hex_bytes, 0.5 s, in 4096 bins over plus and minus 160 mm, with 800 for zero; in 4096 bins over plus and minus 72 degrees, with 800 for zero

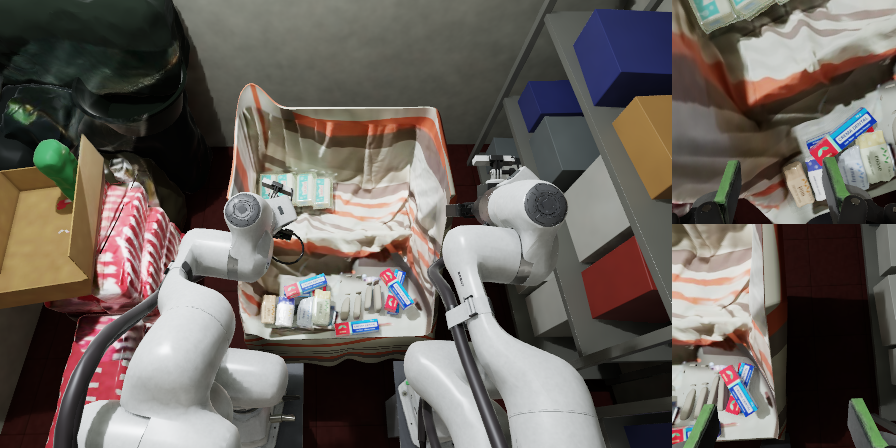R 338 833 494, 1 87 49, 100 -2 2, 91. L -163 992 517, 1 93 35, 95 10 -30, 62. Camera 1240, 1 88 48, 100 -1 0

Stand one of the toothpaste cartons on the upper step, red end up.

80080080080080080000A460A0FCB56D6735B84516
